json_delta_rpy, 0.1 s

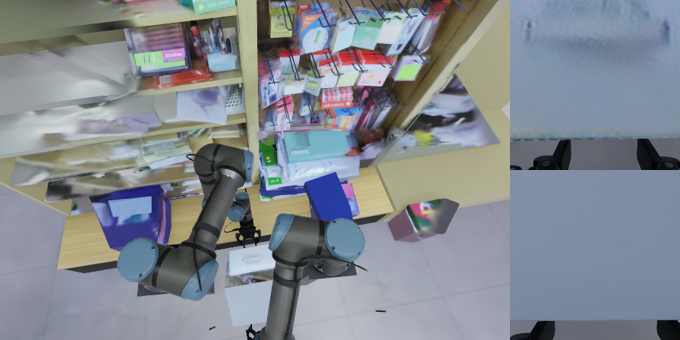R -205 -20 153, 86 4 -51, 5 -100 0, 87. L 154 -6 301, -76 -5 -65, -6 100 0, 60. Camera -154 -39 1804, 47 -2 -88, -9 -100 -2

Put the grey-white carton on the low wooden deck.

{"right": {"position": {"x": 2.4, "y": -0.3, "z": 3.2}, "rotation": {"roll": 0.0, "pitch": -0.4, "yaw": 0.0}}, "left": {"position": {"x": 1.0, "y": 0.0, "z": 6.4}, "rotation": {"roll": -0.1, "pitch": -0.5, "yaw": 0.1}, "grip": 0.68}}
